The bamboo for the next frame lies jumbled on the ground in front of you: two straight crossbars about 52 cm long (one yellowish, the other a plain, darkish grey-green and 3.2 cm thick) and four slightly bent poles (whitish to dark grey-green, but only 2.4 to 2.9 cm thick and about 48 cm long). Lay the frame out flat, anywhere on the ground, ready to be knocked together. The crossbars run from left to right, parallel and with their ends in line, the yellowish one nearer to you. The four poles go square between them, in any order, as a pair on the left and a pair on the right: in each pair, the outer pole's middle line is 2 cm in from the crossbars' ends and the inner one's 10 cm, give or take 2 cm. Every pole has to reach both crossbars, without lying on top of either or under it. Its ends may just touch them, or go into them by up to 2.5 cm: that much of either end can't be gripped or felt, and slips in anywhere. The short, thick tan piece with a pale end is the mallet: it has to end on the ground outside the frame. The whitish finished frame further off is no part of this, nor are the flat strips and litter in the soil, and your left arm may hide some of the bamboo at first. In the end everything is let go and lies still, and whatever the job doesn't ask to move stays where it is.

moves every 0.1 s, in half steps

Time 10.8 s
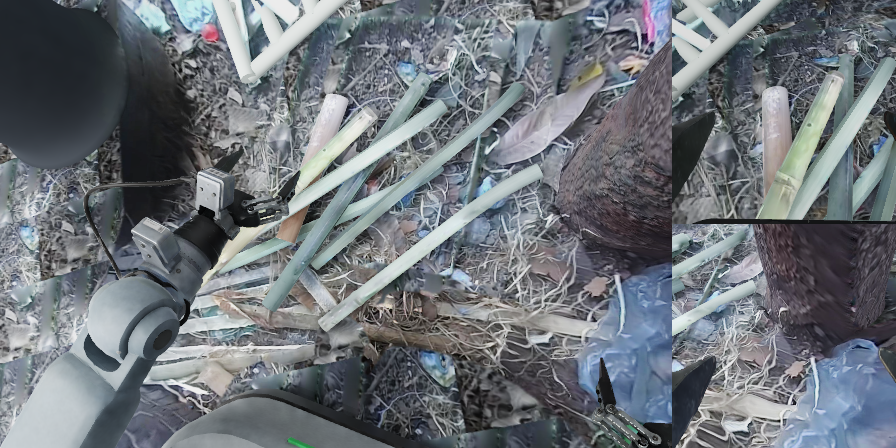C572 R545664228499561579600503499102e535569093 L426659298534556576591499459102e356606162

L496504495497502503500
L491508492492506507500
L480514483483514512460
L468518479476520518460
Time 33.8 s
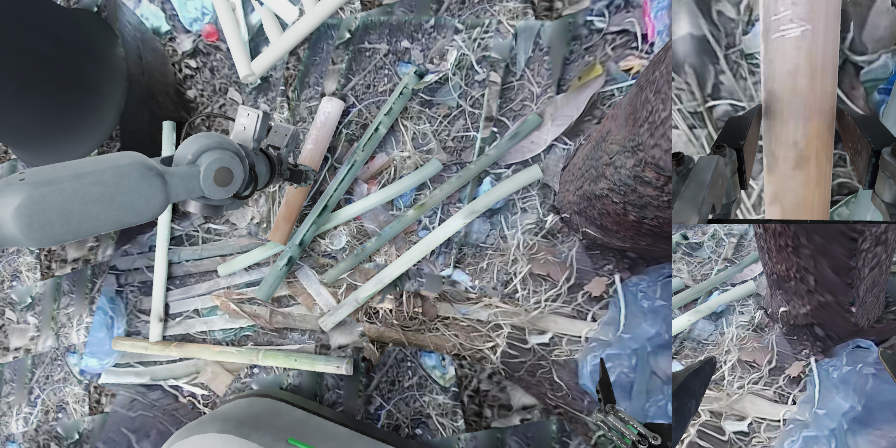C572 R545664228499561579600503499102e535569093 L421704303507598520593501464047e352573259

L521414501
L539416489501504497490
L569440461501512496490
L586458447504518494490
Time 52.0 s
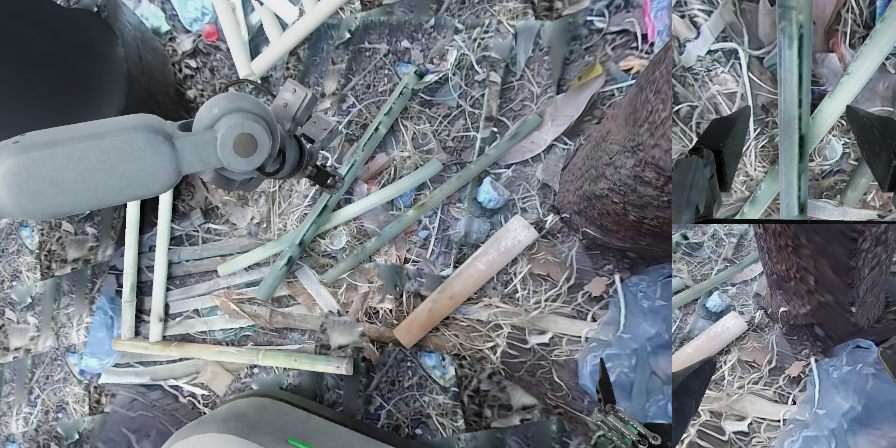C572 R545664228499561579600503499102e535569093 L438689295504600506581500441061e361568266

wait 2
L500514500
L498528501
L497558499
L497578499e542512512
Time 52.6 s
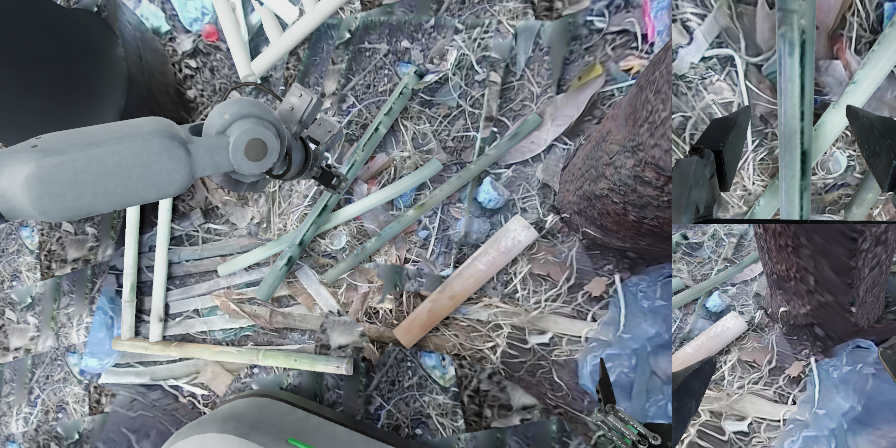C572 R545664228499561579600503499102e535569093 L439697295505600506581499441061e364570266

L495578497e545506515
L487564504
L490540508
L494526500
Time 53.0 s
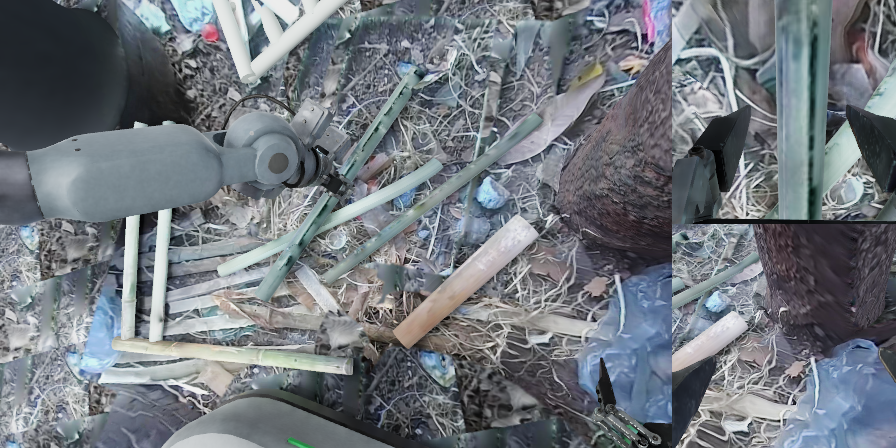C572 R545664228499561579600503499102e535569093 L438707296504600506581500441061e370572268

L500512500500500500460e520484515
L501506497500500500460e523476518
L497500503503500501460
L497500503500500500468
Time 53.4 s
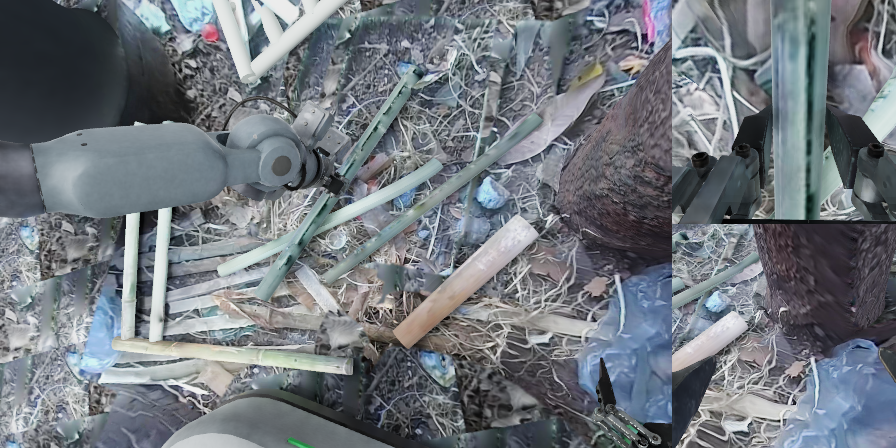C572 R545664228499561579600503499102e535569093 L438709295504600506581500442032e373570270

L500500500500500500469
L500500500500500500469
L500490500500500500469
L501480497
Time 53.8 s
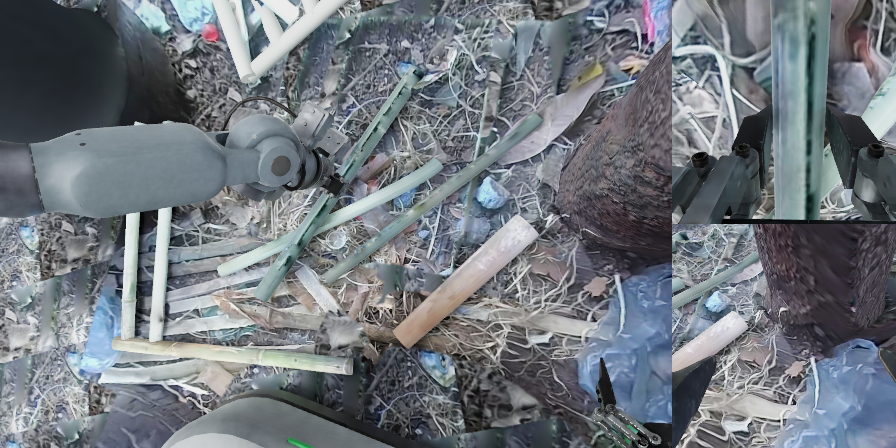C572 R545664228499561579600503499102e535569093 L438708295504600506581500442032e372568270

L499454503502502499490
L499434504e482444516
L483430518504512499490e479428519
L463436533506524500490
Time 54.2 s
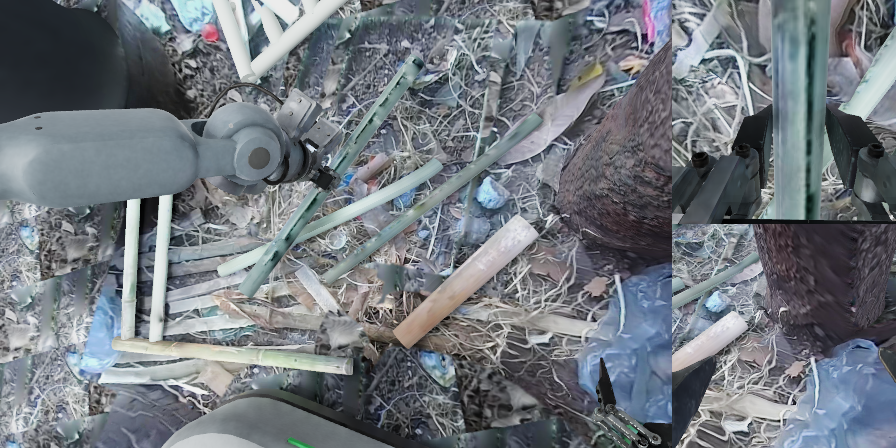C572 R545664228499561579600503499102e535569093 L436696297505600507577501437032e368559272

L423462553507536502490
L407482564509544501490
L388494575511548503490e473440500
L383496578513550502490e480444502
